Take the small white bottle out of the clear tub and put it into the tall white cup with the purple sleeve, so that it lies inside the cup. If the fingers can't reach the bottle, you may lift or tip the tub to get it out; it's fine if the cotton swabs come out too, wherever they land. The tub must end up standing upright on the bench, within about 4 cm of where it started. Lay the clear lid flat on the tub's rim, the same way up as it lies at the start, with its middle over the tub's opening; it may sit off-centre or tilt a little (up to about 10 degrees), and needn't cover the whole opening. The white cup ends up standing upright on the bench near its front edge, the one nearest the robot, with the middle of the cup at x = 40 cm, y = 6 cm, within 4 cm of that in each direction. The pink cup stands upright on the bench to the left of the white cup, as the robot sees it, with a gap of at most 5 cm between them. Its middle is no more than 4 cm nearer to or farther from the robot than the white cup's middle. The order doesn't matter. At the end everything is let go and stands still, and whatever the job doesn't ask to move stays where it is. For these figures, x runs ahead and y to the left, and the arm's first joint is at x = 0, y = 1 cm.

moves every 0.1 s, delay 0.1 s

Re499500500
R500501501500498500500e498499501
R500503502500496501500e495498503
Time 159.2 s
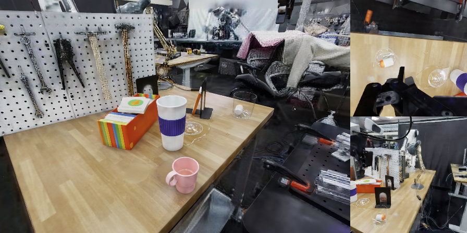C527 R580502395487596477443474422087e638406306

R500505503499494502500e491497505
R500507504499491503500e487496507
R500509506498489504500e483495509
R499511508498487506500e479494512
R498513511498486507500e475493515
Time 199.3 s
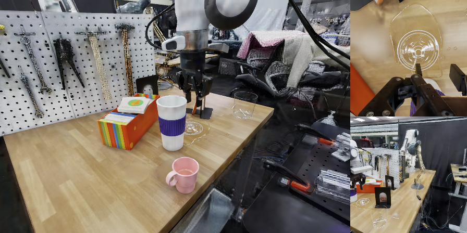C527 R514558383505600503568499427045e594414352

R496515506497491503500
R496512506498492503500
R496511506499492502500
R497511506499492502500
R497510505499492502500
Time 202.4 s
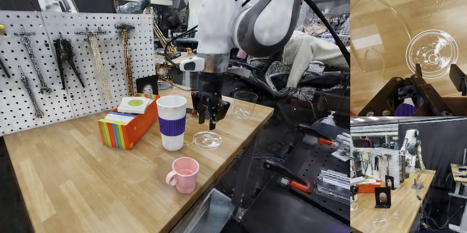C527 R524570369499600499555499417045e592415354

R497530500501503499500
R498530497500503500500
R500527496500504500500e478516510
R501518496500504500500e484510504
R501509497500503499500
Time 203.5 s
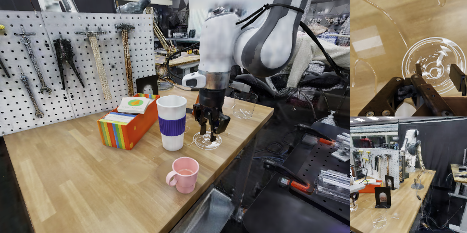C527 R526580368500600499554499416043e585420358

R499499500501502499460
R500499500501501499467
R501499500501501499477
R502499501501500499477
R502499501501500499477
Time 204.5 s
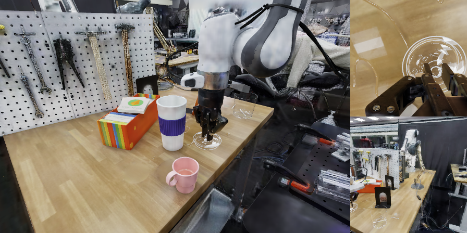C527 R525580368500600500553500415022e586419357

R509473505500503500490
R523461514500511500490
R538453521500517500490
R552450528500521500490
R559450531501523500490
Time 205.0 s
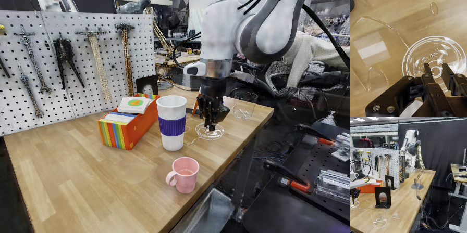C527 R530570374500600499538499408022e593414350

R559452535501524500490
R557455538502524499490
R548461539503521499490
R539466539503519499490
R531472536502516500490
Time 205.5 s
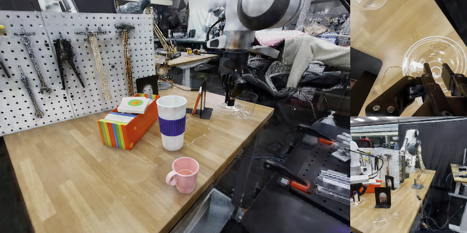C527 R548555388501600499507499400022e602405333

R525477536501515501490
R520481536500514501490
R514483534500513502490
R510486530499512502490
R506489523499509502490
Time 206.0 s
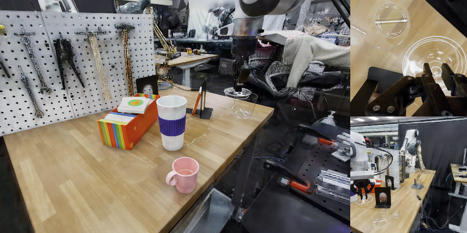C527 R556548400501600501490501401022e603404327

R505492519499508501490
R503493516499506501490
R503495515499505501490
R503496514499505501490
R504497514499504501490
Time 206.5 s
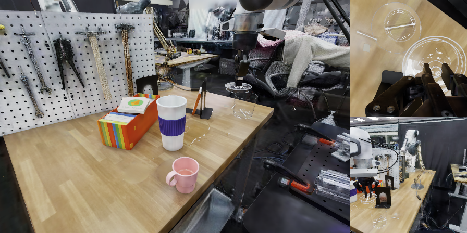C527 R558545405501600500482501402022e604404328

R504497514499504501490
R503498514499504501490
R502499512499503501490
R500500509
R499501506
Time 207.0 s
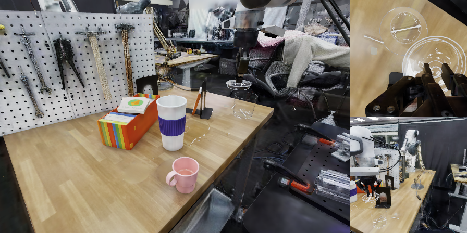C527 R559544408501600501478501403022e604404329

R499502505
R499502505
R499502505
R499502504
R498502503
R498502501
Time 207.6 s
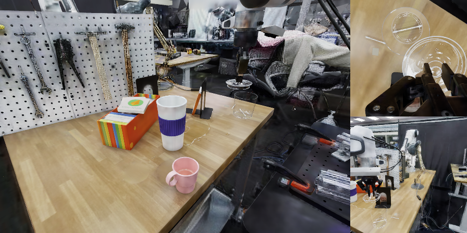C527 R559544409500600500476500403022e605404330

R498501500
hold
hold
hold
hold
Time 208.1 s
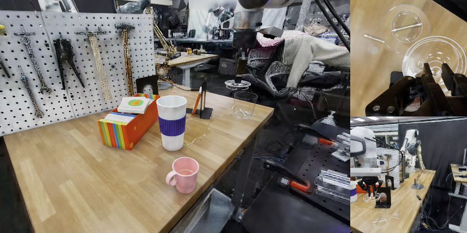C527 R559544409500600499477499403022e605404331

R502499500
R502499500
hold
hold
hold
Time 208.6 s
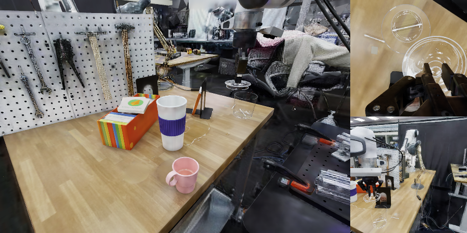C527 R559544410500600500477500403022e605404331

hold
hold
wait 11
R511507507
R521513513
R522514514
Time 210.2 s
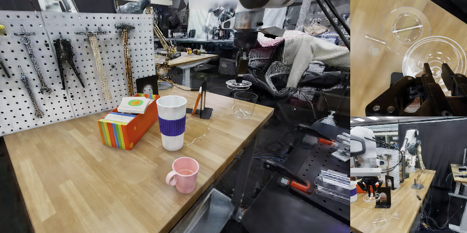C527 R561545410501600499477500403022e605404332

R522518517
R517521517
R514522516
R511521514
R507519513
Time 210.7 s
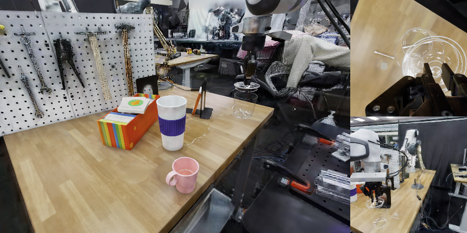C527 R571549414502600499476499403022e607405336

R503516511
R500515509
R498515508
R497516508
R496517508
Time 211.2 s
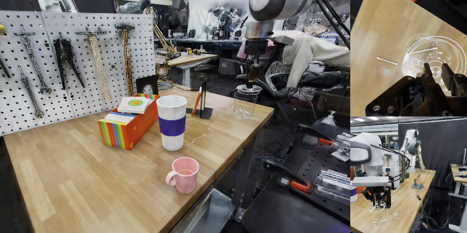C527 R573552415502600499478499403022e609406340

R496518507
R495515507
R494512506501502502490
R493509506501502502490
R492507506501502502490
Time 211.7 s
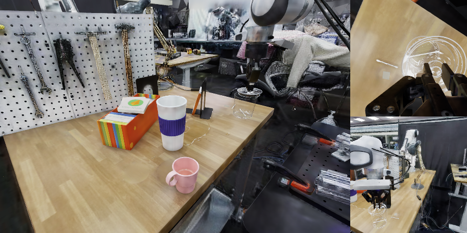C527 R574555416502600499479499402022e610407343

R492507506501502502490
R492507506502502502490
R493507505
R495505504
R497503502
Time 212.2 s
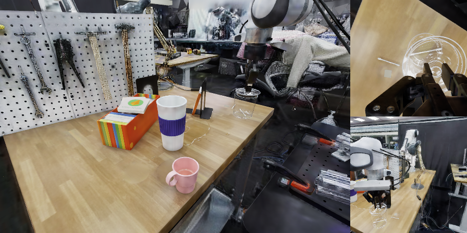C527 R573556417500600500477500403022e610407345

R499501502
hold
hold
hold
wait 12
R501499499500500500524
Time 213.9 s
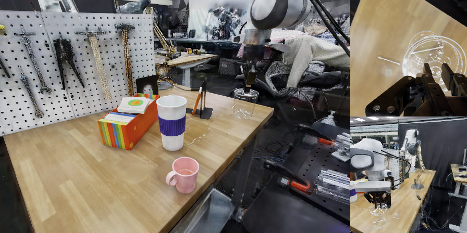C527 R572557417500600500477500403022e611408346

R501499499500500500524
R501499498500500500524
R501500498499500500516
R501500498499500500506
hold
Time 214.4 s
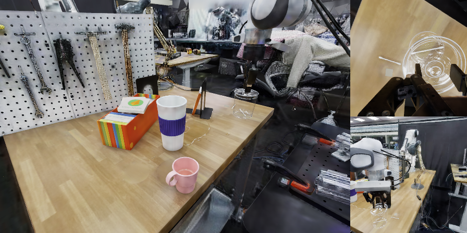C527 R572556417500600500477500403046e610407346

hold
hold
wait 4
R498487494499499500540
R495475489499497500540
R490473476500495499539
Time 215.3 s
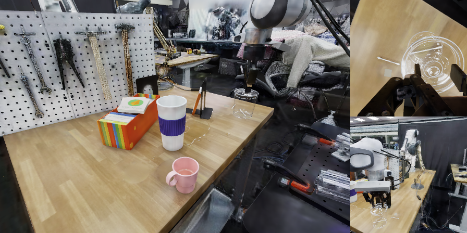C527 R571555416499600499477498403058e609407343

R487476466501493499529
R486483457502492498520
R490490462502493498510
R490491462502493498500
R489491462502493498500
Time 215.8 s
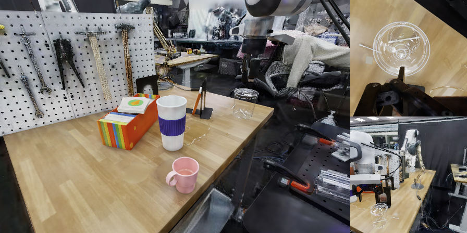C527 R565549403499600499484498401087e605404328

R486491459501493499500
R488491466502494499500
R487491466502493499500
R486491464502493499500
R483492460501492499500
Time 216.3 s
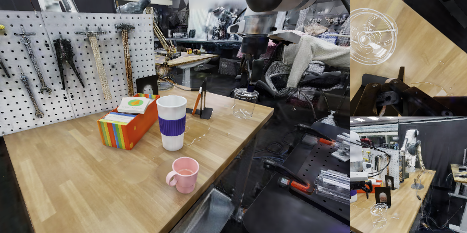C527 R559547390499600499491498400087e603404315

R485493467502493499500
R484493467502493499500
R482493466502493499500
R478494462501493499500
R481495469501494499500
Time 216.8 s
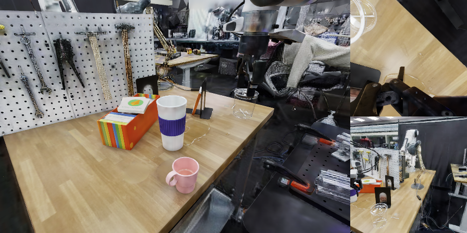C527 R552546376499600499501499400087e605404305

R480496468501495499500e504505473
R478497467501495499500e503505475
R474497463501495499500
R477497470502495499500
R475498470502496500500
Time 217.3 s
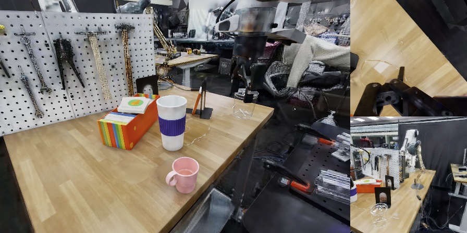C527 R545546363500600499510499400087e606406298

R472500469501496500500
R467501465501495500500
R469501471500496500500
R466504470500496501500
R463507469499496501500
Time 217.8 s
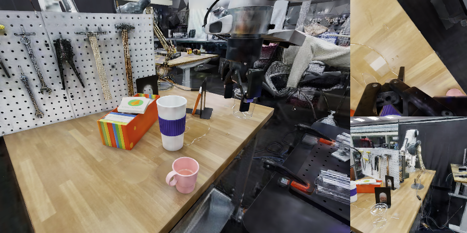C527 R537547352501600501517501401087e606406295

R458511466499495501500
R461510472499496502500
R459512474499495502500
R457514475499495502500
R453516473499494502500
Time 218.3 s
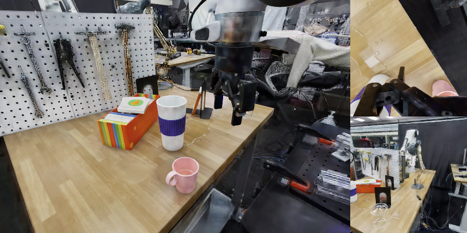C527 R529551342503600502525501403087e602406301

R456513475497496503500
R452512471495496505500
R450510470494497506500
R448510468494496506500e479514608
R451513465493497506500e474518591
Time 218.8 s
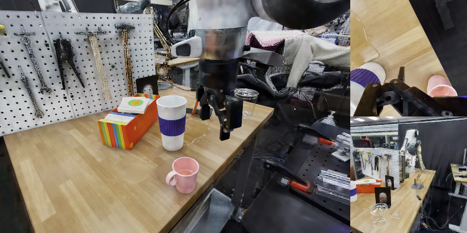C527 R520555336504600507533505406087e595406320

R459513467492499505500
R466511473493499504500
R470508480496499503500
R473505485498499503500
R475504487
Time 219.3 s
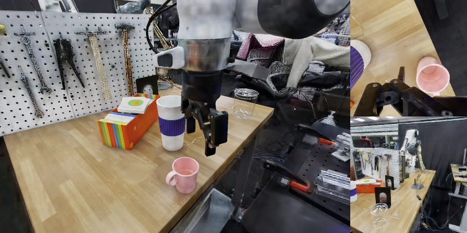C527 R511559328502600501536500407087e590409337

R478504489
R480504491499500502500
R481504491
R482505492
R484504494
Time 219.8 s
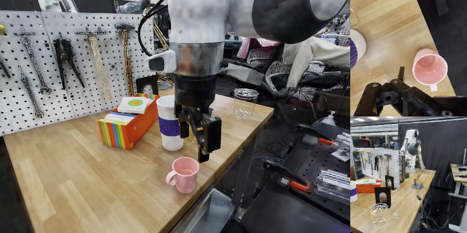C527 R508560325501600500537500407087e587411339

R486503495
R487502497
R488502498
R489501498
R491501498
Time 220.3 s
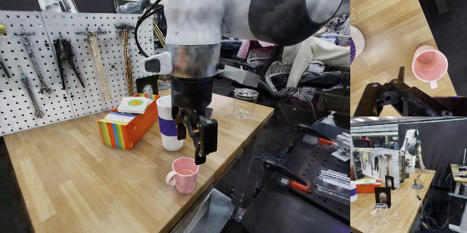C527 R506561324500600500537500407087e585412341

R494501498
R496501499
hold
hold
hold
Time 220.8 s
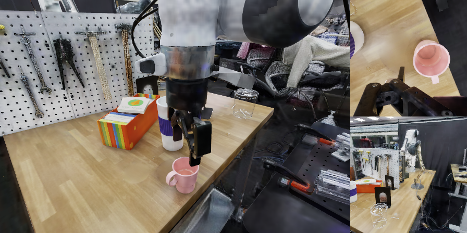C527 R504561324500600499536499407087e584413343

hold
hold
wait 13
R502500499
R502500499
hold
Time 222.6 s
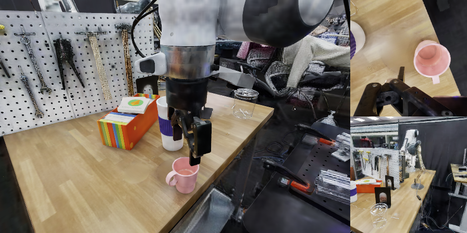C527 R504561324500600500536500407087e584413342

hold
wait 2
R496512498
R492524498
R492537498
R491547496
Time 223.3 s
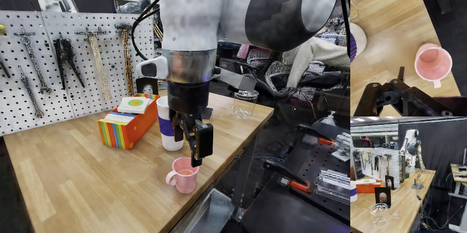C527 R505564325500600504537503407087e582415343

R494545494496500500500
R497541493495500500500
R498530493495500500500
R499520494496500501500
R498513495497501501500
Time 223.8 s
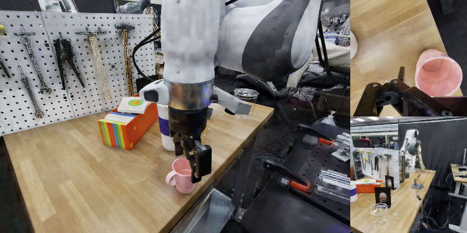C527 R506574325501600502538502407087e575420346

R497510496497501501500
R497509496497500501460
R497509496497500501460
R497509496497500501460
R497509496497500501460
